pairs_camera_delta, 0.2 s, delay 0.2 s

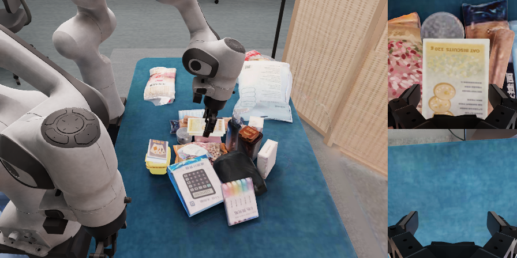R -156 237 596, -1 73 68, 5 -68 73, 85. L 42 -9 1066, -23 71 67, 2 -68 73, 85. Camera 770, 0 -73 -68

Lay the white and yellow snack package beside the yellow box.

R: position x=-2 y=+1 z=-1 rotation rx=+0.1 ry=-0.1 rz=+0.1 grip=+1 | L: position x=+0 y=+0 z=+2 rotation rx=-0.4 ry=+0.4 rz=+0.5 grip=+1
